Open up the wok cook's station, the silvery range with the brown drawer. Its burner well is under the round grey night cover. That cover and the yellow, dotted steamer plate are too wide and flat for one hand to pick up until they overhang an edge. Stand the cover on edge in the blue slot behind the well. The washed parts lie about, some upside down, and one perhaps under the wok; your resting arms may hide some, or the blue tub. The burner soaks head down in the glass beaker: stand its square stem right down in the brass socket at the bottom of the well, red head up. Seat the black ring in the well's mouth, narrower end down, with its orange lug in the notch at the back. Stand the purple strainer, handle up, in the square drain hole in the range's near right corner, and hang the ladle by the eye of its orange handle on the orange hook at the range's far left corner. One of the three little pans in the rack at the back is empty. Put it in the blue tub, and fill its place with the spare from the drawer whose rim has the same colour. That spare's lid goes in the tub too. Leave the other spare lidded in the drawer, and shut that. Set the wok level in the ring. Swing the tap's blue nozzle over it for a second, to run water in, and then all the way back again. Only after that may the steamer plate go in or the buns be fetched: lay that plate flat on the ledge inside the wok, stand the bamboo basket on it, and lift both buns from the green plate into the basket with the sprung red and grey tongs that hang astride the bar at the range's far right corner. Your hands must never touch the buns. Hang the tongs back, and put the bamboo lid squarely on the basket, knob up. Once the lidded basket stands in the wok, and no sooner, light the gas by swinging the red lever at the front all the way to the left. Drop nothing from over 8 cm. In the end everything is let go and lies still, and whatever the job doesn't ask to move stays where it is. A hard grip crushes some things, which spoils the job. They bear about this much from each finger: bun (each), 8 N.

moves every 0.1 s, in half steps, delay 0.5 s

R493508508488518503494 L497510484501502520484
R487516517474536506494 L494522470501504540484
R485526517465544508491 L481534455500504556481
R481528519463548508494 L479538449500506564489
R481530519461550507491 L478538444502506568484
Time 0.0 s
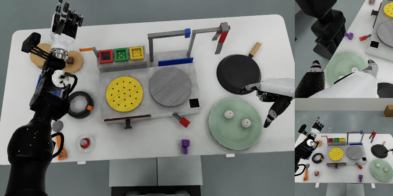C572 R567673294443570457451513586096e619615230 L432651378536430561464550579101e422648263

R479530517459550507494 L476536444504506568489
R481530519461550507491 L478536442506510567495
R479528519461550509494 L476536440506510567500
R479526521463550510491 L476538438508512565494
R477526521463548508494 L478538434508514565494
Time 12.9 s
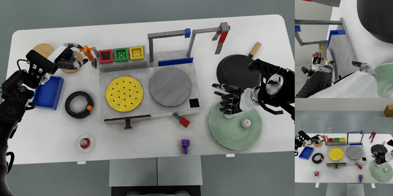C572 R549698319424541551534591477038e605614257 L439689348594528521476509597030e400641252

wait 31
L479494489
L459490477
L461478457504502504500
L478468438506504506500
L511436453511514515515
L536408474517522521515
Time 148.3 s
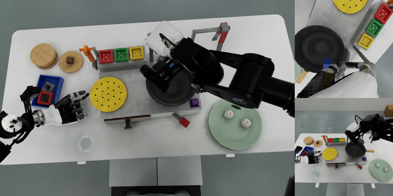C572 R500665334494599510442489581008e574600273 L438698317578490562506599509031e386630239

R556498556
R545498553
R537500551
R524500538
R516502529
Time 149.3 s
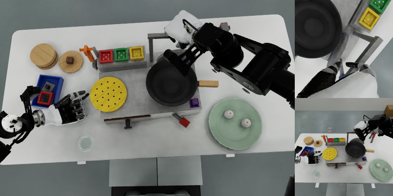C572 R514671347494599509442489580008e577605273 L438698317578490562506599509031e386630239

R508502505
R508502505
R508502505
R508502505
R506502504
R506502504
R508502505
R508502505
R508502505 L516500501
R508502505 L532502500
R508502505 L534500498
R508502505 L526498500
R508502505 L518498501
R506502504 L514498501
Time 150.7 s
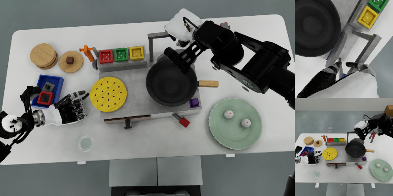C572 R514671348494599509441489580008e576605274 L439698317578490562506599509031e386630239

R508502505 L506500500500500500467
R508502505 L502500502500500500467
R508502505 L500500502500500502490
R508502505
R508502505
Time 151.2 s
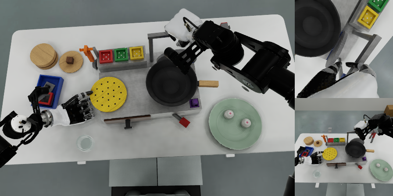C572 R514671348494599509441489580008e576605274 L445698317577490562507599508031e386631240

R506502504
R508502505
R508502505
R508502505
R508502505
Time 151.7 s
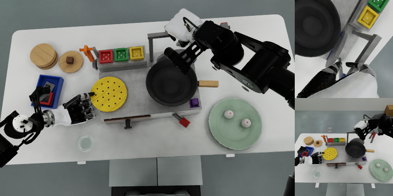C572 R514671348494599509441489580008e577605273 L446698317578490562506599508006e386630240

R508502505
R508502505
R508502505
R508502505
R508502505
R508502505
R508502505
R508502505
R508502505
R511488487500504500500 L502474500
R514472469 L504446500
R541470453498504504500 L530418508504506506497
R572478447498506506500 L555408512507510514497
R598486444498508506500 L583400515511516521497
R602486441498510506500 L593402518511520523497
R604484441498510506500 L613418519510524525497
R604484441498510506500 L627436518512526529497
R604486441498510506500 L637456515512528531497
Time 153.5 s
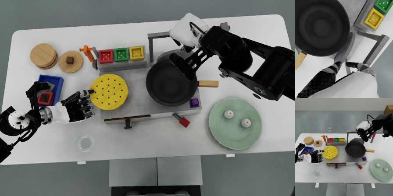C572 R520668341494599508443490582008e584602269 L449689317579494561501600507006e385624240

R602486439498510506500 L641470513512528533497e602450593
R602486439498512506500 L640480511510528533497e621440586
R602484439497512508500 L637472515512528533497
R598486440497510508500 L611478511510524525497
R598486442498512506500 L590484506507518518497
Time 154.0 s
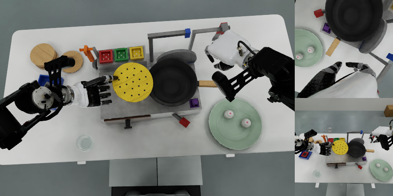C572 R544666325490599505449491585007e605599251 L473672321587512547478596516006e394615251

R579488453498510504500 L548494501503510510497e563462510
R560490464500508504500 L522496497e536464500
R531494480 L504496502
R512496493 L506496500
L506498498
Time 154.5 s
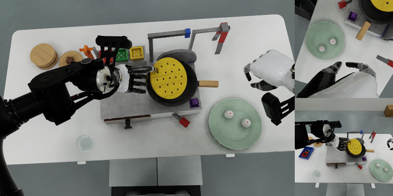C572 R568664310486599502455492589007e617601227 L501668325589532531459586530007e419604268

L504498498
L504498498
hold
hold
hold
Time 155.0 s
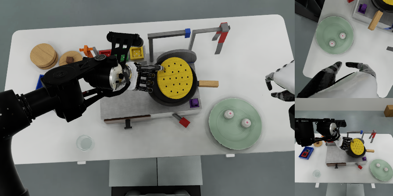C572 R578663303484599502460492591007e619603215 L505667325589535528457584532007e426599269

hold
L500510500498500502497
L500522500
L500530498498500504497
L498530498498500506497e524488502
L498524500e526480500
L500512502
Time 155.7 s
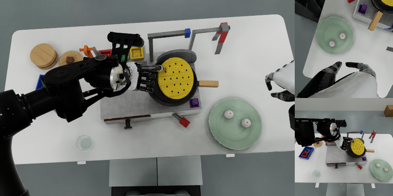C572 R577663303484599502459492591007e619603215 L506667325589535528457584532007e427599269

L500506502
L498504500
L496504500
L496504500
L496504500
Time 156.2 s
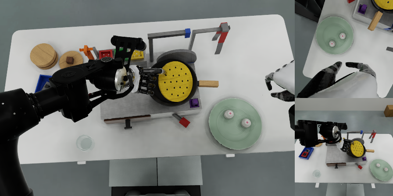C572 R577663303484599502459492591007e619603215 L506673325589537528455584531007e430599270

L496504500
L498504500
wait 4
L500500502500500500540
L500500502500500500540
L500500500500500500540
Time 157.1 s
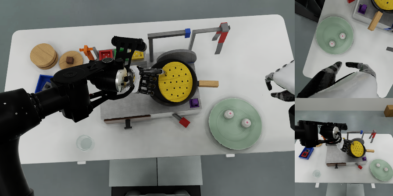C572 R577663303484599502459492591007e619603215 L506673325588538528455584531007e431599270

L500500498500500500525
L500500498500500500516
L500500500500500500507
hold
hold
hold
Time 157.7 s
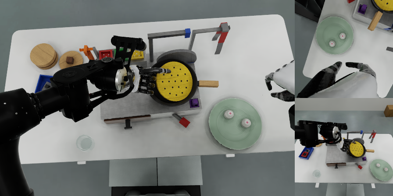C572 R577663303484599502459492591007e619603215 L506673325588537528455584531047e431599270

L488500507
L477502513
L467504516
L469502516e498484494
L479502511e504484496
L495494508
L504498500
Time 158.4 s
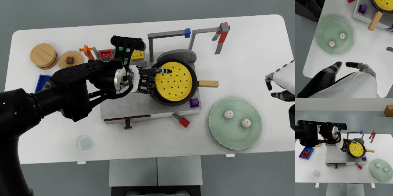C572 R577663303484599502459492591007e619603215 L505673325589537527455584531056e430598269

L502500498
hold
hold
hold
hold
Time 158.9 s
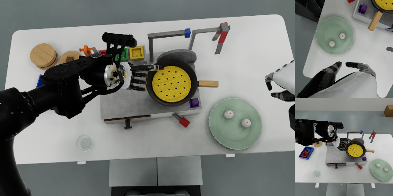C572 R577663303484599502459492591007e619603215 L500674328588537528455584531056e429597269

L479490511
L457480521500502502500
L422472531509514515513
L404470528516528525513
L386466529522536534514
L376466528524542538510e492454473
L372474530523542540512e497460478
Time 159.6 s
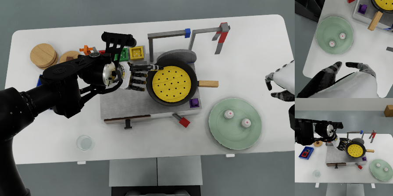C572 R577663303484599502459492591007e619603215 L498673328589538527455584531056e429596268

L374480532525544540509
L376494528525544540506
L372504526525544540500
L374512524523544540509
L372520524522542537509e480512499
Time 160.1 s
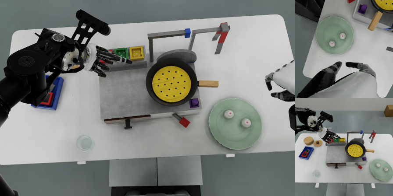C572 R577663303484599502459492591007e619603215 L472667334581558507449564558074e424589264

L376532522522542537506
L376538520521540539500
L381548518520540537508
L381556518520540535508
L385564514518536535506
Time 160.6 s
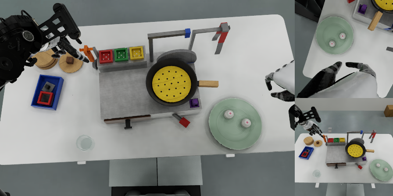C572 R577663303484599502459492591007e619603215 L441668341554584494464530588083e420587261

L389566513516534533500
L413556508512528527500
L430548503509520521500
L464526500505510510500
L484514497
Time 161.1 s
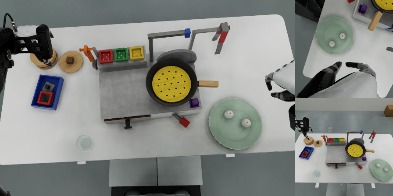C572 R577663303484599502459492591007e619603215 L411678347521598498496503600091e415595263

L496502498
L494502500
L494502500
L496502500
hold
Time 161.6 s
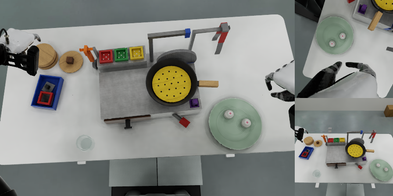C572 R577663303484599502459492591007e619603215 L395687349504600505515494599092e411607265

hold
hold
L502518506503506518500
L505534514508512537500
L523552522511518549500
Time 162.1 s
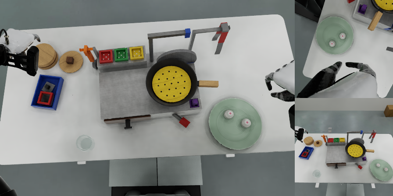C572 R577663303484599502459492591007e619603215 L395688349503600506515494599092e412608265

L526558528514522557500
L528564524512522557500
L527566520511520553500
L515554515506514534500
L505546508501508516500
L489530507502504506500
L486526505
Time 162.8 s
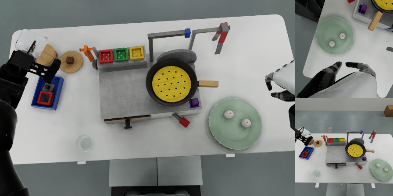C572 R577663303484599502459492591007e619603215 L395697354466593517528492596092e420612270

L486516505
L484510505
L484504505
L484506505
L490504503500498500482
